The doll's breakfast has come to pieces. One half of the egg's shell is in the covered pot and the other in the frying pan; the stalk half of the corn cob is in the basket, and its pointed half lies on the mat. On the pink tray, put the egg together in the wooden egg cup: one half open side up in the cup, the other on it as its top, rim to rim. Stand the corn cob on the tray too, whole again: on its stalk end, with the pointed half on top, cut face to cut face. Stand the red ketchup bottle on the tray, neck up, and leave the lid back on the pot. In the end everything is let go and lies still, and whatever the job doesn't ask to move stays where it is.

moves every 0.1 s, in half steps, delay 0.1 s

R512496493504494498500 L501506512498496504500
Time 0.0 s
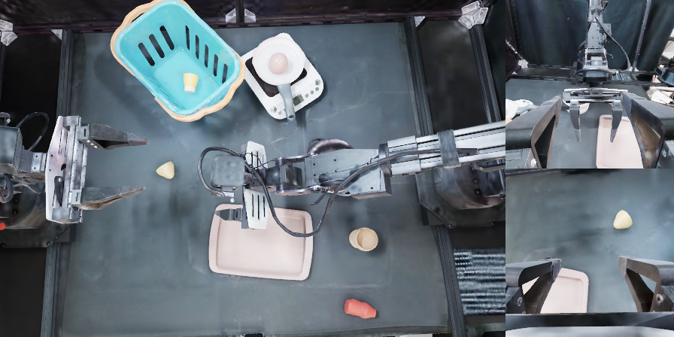C578 R486662271426567495500492400065 L468619276600497507507489401066

R523494483508488497500 L502512524493492510500
R544482467516476495500 L505530554487480521495
R557468450524464498500 L507538577482472531495
R576464435534452496495 L510544599471464540494
R589464425540442495495 L509550613465460546500
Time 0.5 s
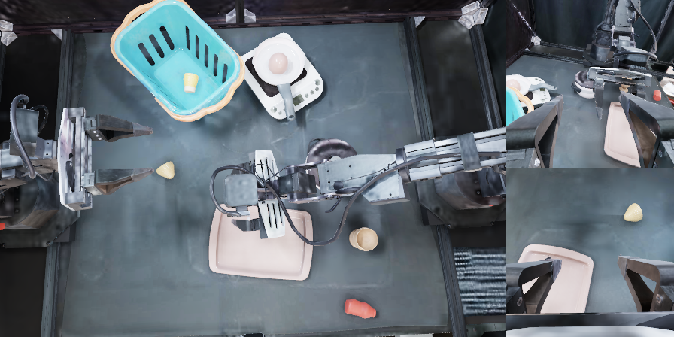C578 R495662265430571492516504401065 L468626285597513518520481404061

R597470424544436495495 L506552621461456550500
R597474424544434495500 L506552621461454550500
R597480428542434497500 L507550615459452549495
R595484430542432497500 L505550613461452550495
R593488430542430497500 L505548613463452552495
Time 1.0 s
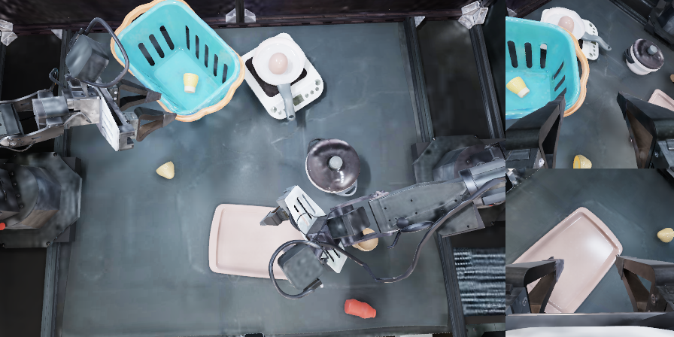C578 R515657249440578484561533428060 L469641309574557536561467428056

R593494432542430497500 L503548612461452550500
R590496434542430499495 L501552606461450550500
R588498435542428499494 L504552602461450550500
R582500437542428501495 L502552592465452546500
R576498437542428503500 L501552584467456544500
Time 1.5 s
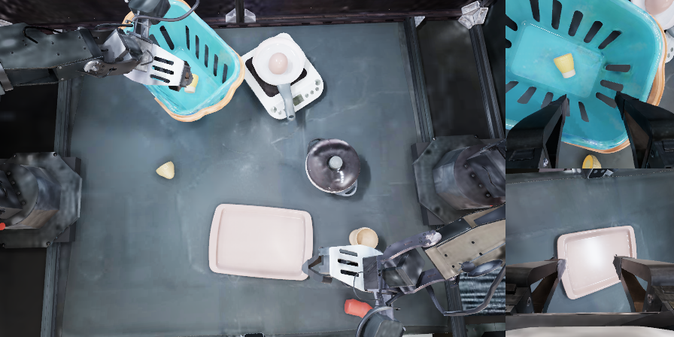C578 R535655234450585481587548486055 L468657330529591530592482466052

R576506439544428501500 L500546564474464536500
R576514441546428499500 L501538548480472529500
R570518442546428499500 L502524528491484515500
R564520442546428499500 L503514516500494506500
R558524446546428499500 L503496510
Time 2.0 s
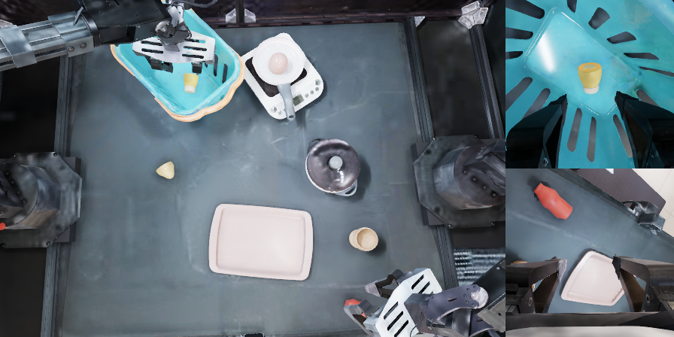C578 R552659222460591486576541551053 L468671339500599515599502489052

R556528445548430499500 L503486510504500496500
R545534453548436497500 L503480508504500494500
R539540460548442497500 L503478508504498494500
R522542473540456497500 L501480508
R511542479534468496500 L499480508
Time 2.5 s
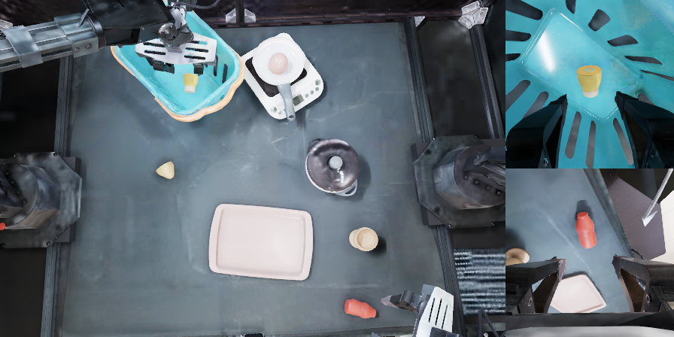C578 R564667213466594502539512591053 L468672339500599515599502489052

R499534490520484499500 L501480508
R492528497508494501500 L502482506
R492514496 L502486504
R494506498 L502492502
R498504502 L502496502
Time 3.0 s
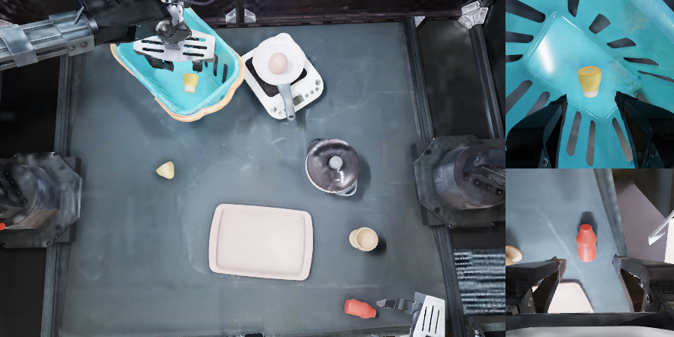C578 R564673211466594508529502596053 L468671340501599517599501490052

R498504504
R498504504
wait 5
L502506504504500504500
L505514508508498506500
L504542506509498513500
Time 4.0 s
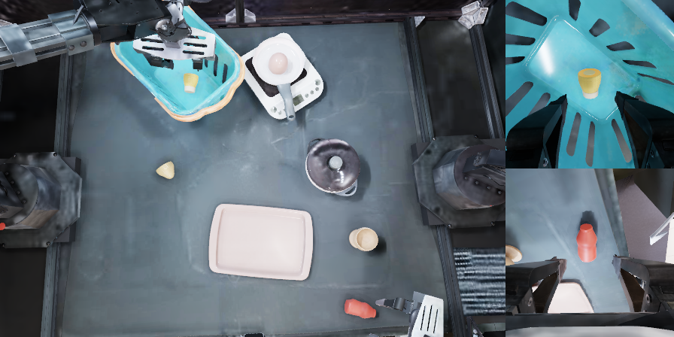C578 R564673211466594509529501596053 L468670342500598519600501491052

L502572500509498517500
L502578494505502514500
L501574490499504510500
L495564488498504506500
L493556488496502506500
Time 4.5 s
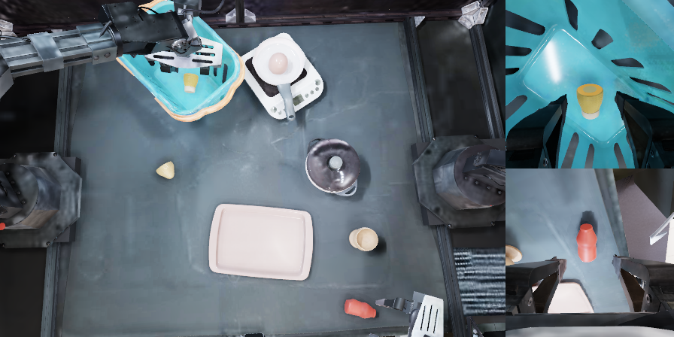C578 R564673211466594509529501596053 L469679344494597524600507494052

L493548488496502506500
L493540488498502506500
L493532488
L491526487496502506500
L491522485496502506500
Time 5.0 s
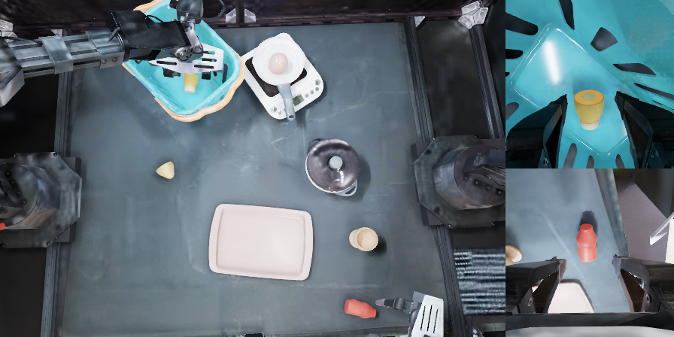C578 R564673211466594509529501596053 L469684344494597525600507494052

L493522486496502504500
L493522486496502504500
L491520487496502506500
L495516490
L497510492498502502468
L500504496500502502468
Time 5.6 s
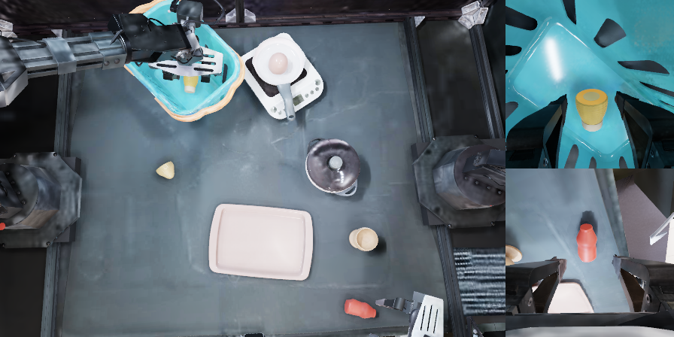C578 R564673211466594509529501596053 L468686343493597523599509494046

L500502496500502500480
L502502498500500500490
L500502498500500500491
L502502498500500500491
L504480500
L508458503502500498490
L510422505
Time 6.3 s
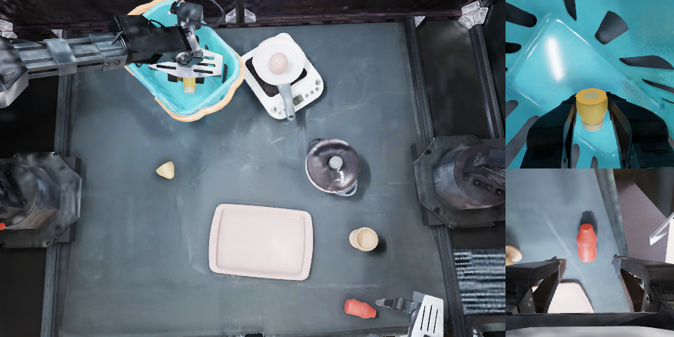C578 R564673211466594509529501596053 L467686342491597522599510493030

L511388509504500494490
L516352499515500491490
L519334483525500490490
L535344446537504490490
L547362415545508491490
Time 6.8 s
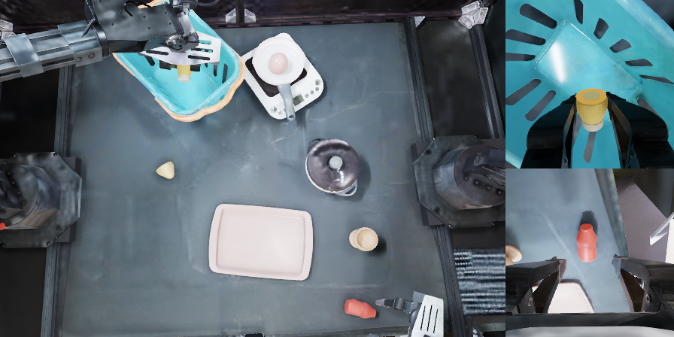C578 R564673211466594509529501596053 L469664339492595530599510493030

L559394388549516493490
L562418376549520493490
L564446372549522493490
L564462372551522493490
L566480372551524489490
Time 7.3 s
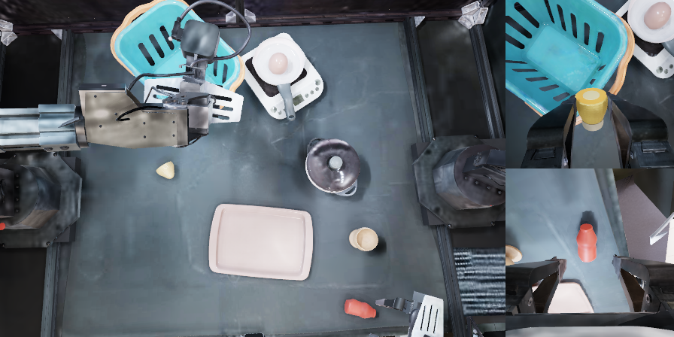C578 R564673211466594509529501596053 L483647314503580560598508484030

L568494370551524487490
L570508370551526481490
L572514370552526477490
L572530372550526475490
L570542376548526471490
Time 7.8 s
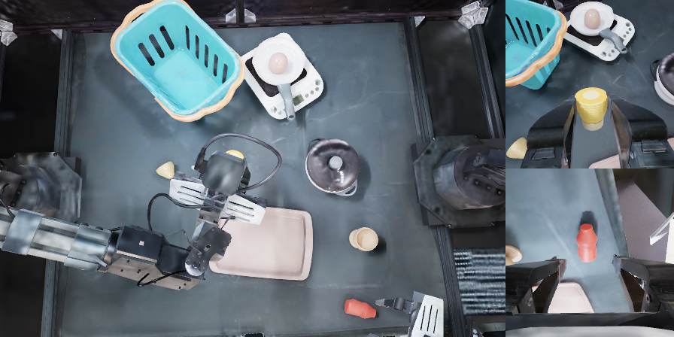C578 R564673211466594509529501596053 L498649284525551582595504468030

L567560386546526471490
L563572396542528469490
L549574423534524474490
L536570444527520482490
L524556469519512487490
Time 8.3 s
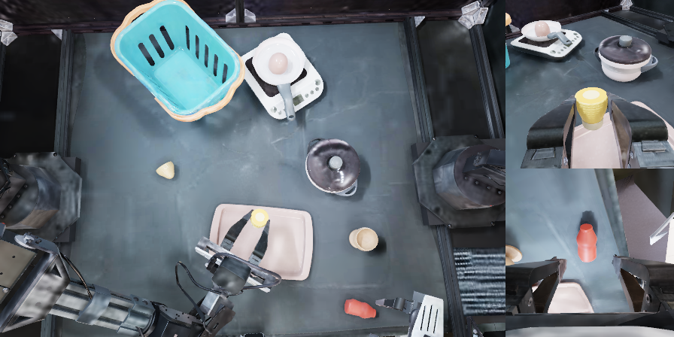C578 R564673211466594509529501596053 L510666261549519585586499450030

L517546487513506491490
L512528497506502492490
L508522501502500494490
L504514502
L502510504502500496490
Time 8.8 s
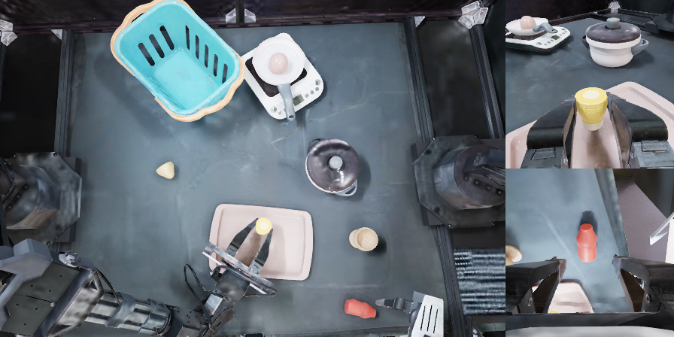C578 R564673211466594509529501596053 L512677259554512583584501446030

L502502504
L504494502
L502492502
L504490502
L504488502
L504488502
L502490502
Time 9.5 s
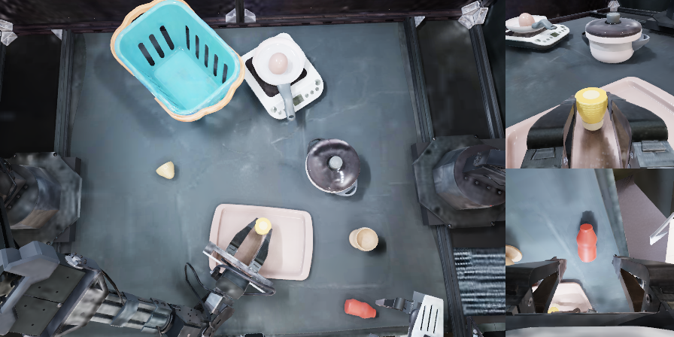C578 R564673211466594509529501596053 L512679259554511583584501445030

L502490502
L502494502
L504494502
L502494500
L502496502
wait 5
R504502500504498504500 L500504502
R506506500505500508500 L502510502
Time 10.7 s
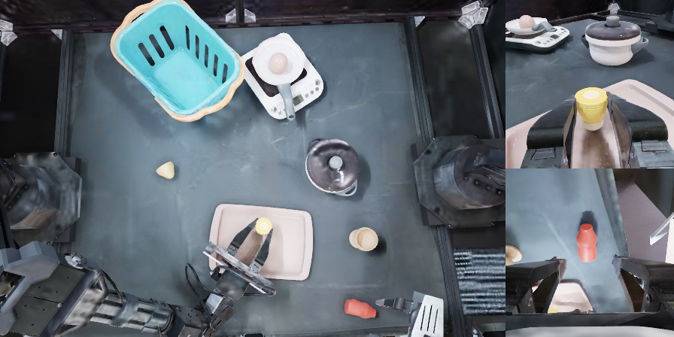C578 R564673211466594509529501596053 L513679259554510583584500446030

R512512499509498519500 L502510502
R522518497512496527500 L500508500
R520522499512494533500 L500508502500498502517
R514524501510494535500 L498510502500500502517
R500524504509494523500 L498510502502500502512
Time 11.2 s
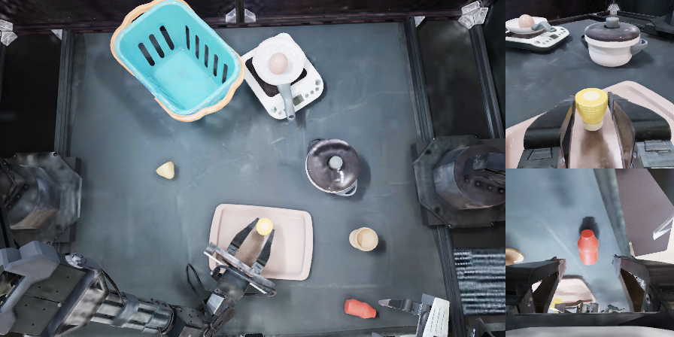C578 R566676211451586514531502595053 L513678258554510583584499446038

R492526505505494510500 L496510502
R484526507 L490496495502500504506
R479532511 L483480487502500502506
R479530513 L470450466502500502509
R481526509 L462422443502502500506
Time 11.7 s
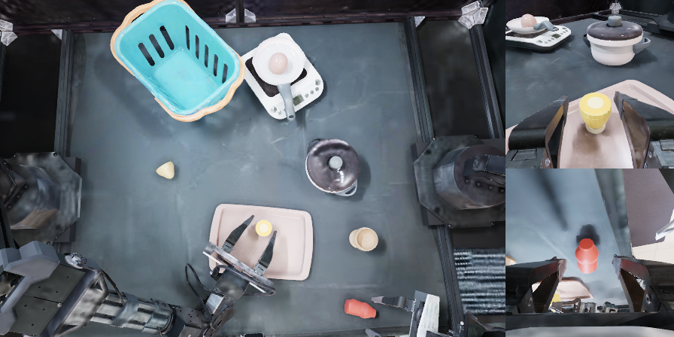C578 R564682211445582515528502596053 L512678258553510584585500447051

R487520509 L444402406502506496509
R492516507 L429396383502506496506
R496510506 L420404375502502498507
R498506506 L420414375
R500502506502500500495 L430430395496498500500
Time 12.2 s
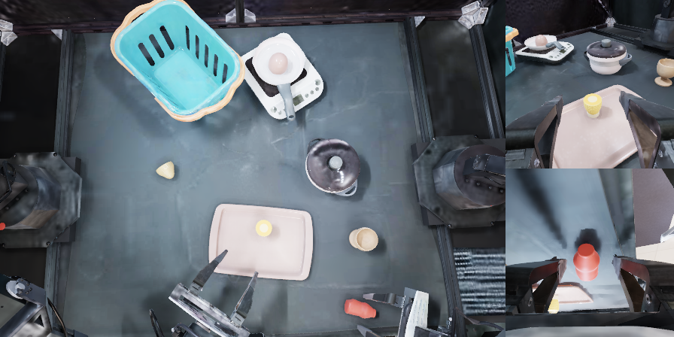C578 R562685212444582515528502596053 L499659238554508584584501445063

R500502506502500500495 L441442414494498500500
R502502506502500500467 L462460441494500500500
R500502506502500500469 L476472460494500500500
R500500504502500500480 L487482479
R500500502502500500490 L493484488
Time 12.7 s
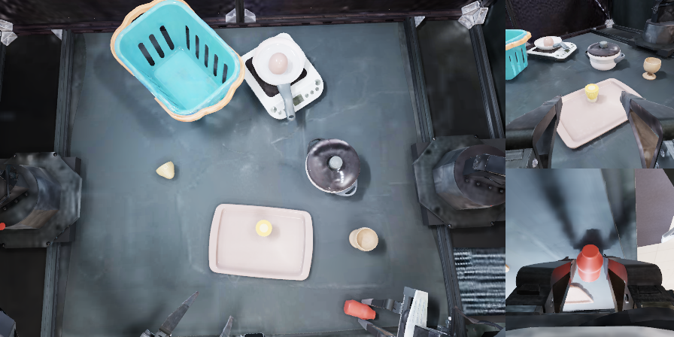C578 R562686212444582515528502596028 L490651224553510584584501446064

R500500502500500500491 L497486492
R502500500500500500491 L499488492
L499488492
L499488492
R498482496 L499490492
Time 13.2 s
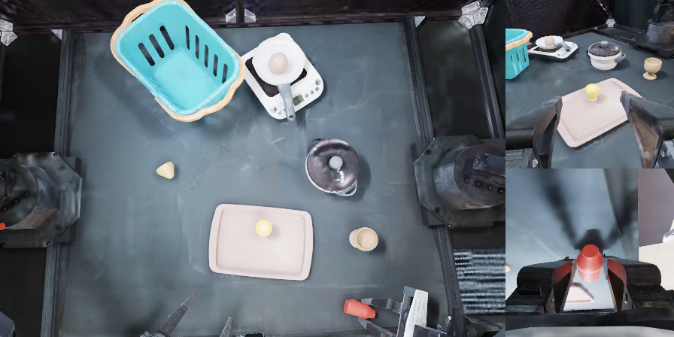C578 R562686213444582515528501596028 L489651224553510584585501447064

R497464492496500502490 L498494494
R486440495492512496490
R474426498487526491490
R447428513481550479490
R426438521476566470490
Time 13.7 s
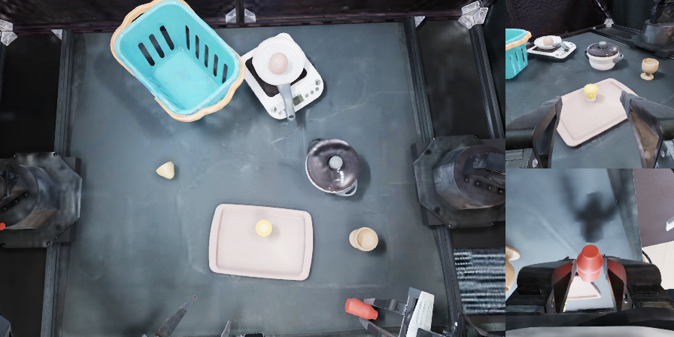C578 R560678215450585519538501593027 L489650223554511584584500446064

R408448530470574464490
R398452532466574462490
R394458533461568457490
R390466533455564457490
R386470533449558459490
